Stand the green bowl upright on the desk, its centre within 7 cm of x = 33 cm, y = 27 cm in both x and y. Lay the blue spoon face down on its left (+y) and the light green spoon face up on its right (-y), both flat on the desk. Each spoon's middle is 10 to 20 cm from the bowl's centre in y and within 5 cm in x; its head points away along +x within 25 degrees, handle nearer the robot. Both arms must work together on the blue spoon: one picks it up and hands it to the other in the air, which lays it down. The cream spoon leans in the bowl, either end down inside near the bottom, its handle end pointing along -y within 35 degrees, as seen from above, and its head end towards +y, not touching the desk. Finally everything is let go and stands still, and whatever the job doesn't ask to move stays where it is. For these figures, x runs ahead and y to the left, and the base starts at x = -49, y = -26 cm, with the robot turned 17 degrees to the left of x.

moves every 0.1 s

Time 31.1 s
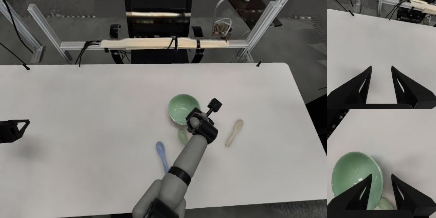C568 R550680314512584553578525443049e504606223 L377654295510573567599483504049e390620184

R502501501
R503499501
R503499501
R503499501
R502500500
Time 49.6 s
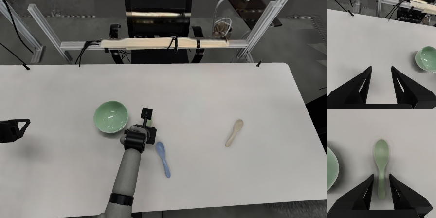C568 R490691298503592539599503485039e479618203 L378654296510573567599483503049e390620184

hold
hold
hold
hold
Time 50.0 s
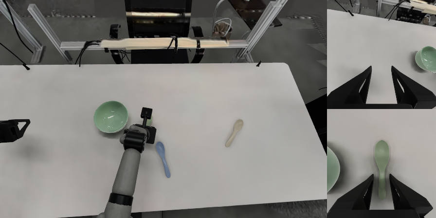C568 R490690298504592540599503485039e479618203 L378654296510573567599483503049e390620184

hold
hold
R501489499
R501477499
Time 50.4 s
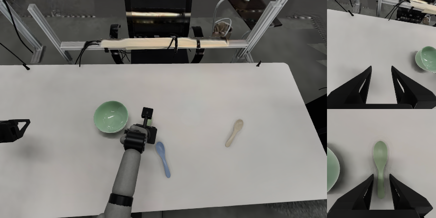C568 R491688298504592540599503484039e479619202 L378654296510573567599483503049e390620184

R504468493500495500500
R506467486501489500500
R517482475501485499500
R519502466500483498500
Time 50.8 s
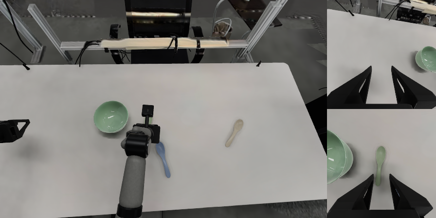C568 R494676294498590544600503499039e488623195 L377654296510573567599483504049e390620184

R519509462499484498506
R518506462500486499506
R516502468500489499500
R516503468500491499500
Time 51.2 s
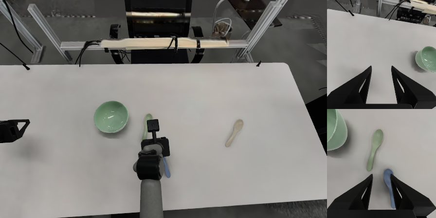C568 R501678281491590543599502516045e504625181 L377654296510573567599483504049e390620184

R516504467501492499500
R519503467501493498500
R514506468500494499505
R512505474501495500505
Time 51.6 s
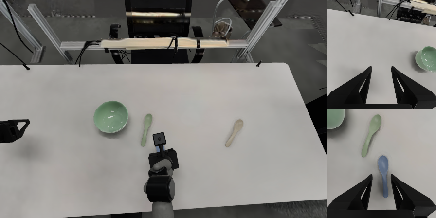C568 R508679270489589544597500524048e512623168 L377654296510573567599483504049e390620184

R510505478501495500500
R507504482500496500500
R505503486500497501500
R502501493
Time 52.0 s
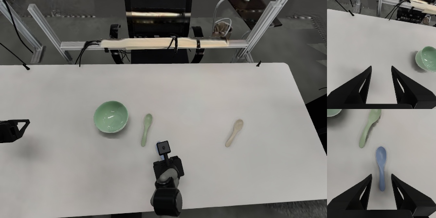C568 R512680264488589545596499528049e515622161 L377654296510573567599483504049e390620184

R500504497
R498506500
R498507501
R498509500e505499503
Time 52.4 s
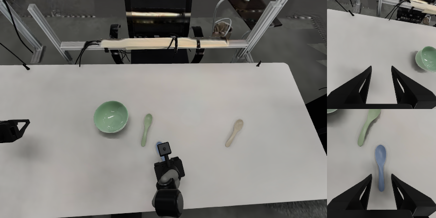C568 R512682263487588545596500529049e516622161 L377654296510573567599483504049e390620184

R498508501e505499503
R500508501500499499500
R499505502
R498502501
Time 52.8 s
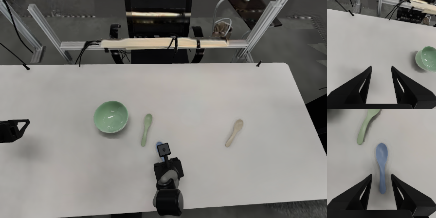C568 R511685263486588545596501529049e516622161 L377654296510573567599483504049e390620184

hold
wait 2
R499509506500499500496
R499518510
R500517509499499500494
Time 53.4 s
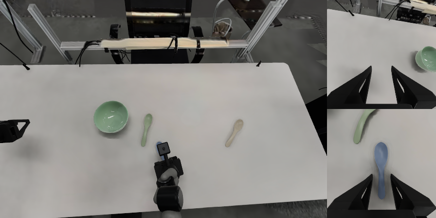C568 R512690265486589544595500530044e516622163 L377654296510573567599483504049e390620184

R499510507
R498503505501499500460
R498502502501500500460
R498501500500500500473
